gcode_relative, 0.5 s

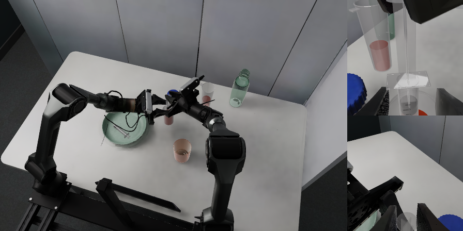R 413 -29 197, 45 84 -31, 87 -49 -6, 17. L 408 -14 114, 39 -87 -29, -91 -41 2, 37. Camera -209 -231 1119, 50 15 -85, 29 -96 0

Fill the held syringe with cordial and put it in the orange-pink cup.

T1 G91 G1 X0.5 Y-1.2 Z16.1 A0.0 B0.1 C0.0 S0.0
T2 G91 G1 X-18.6 Y35.1 Z21.2 A2.6 B1.3 C-0.1 S38.5
